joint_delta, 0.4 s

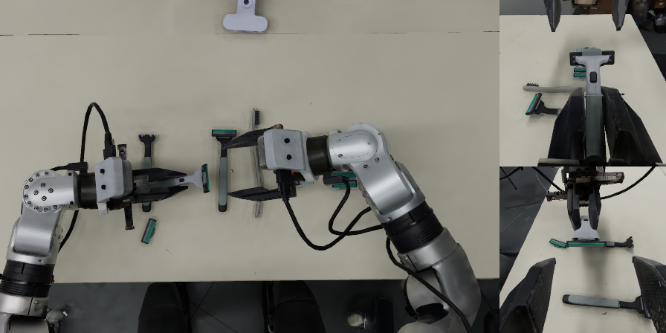R joints -51 -43 34 8 35 13 67, 291 -9 137, -8 93 -35, 100 8 0, 60. L joints -28 40 -12 10 -30 3 -73, 280 69 107, 9 -98 -19, -100 -9 0, 12. Camera 159 -31 852, 19 0 -98, -2 -100 0

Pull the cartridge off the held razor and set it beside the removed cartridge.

R499500500497500500500501 L498500511513493486495488
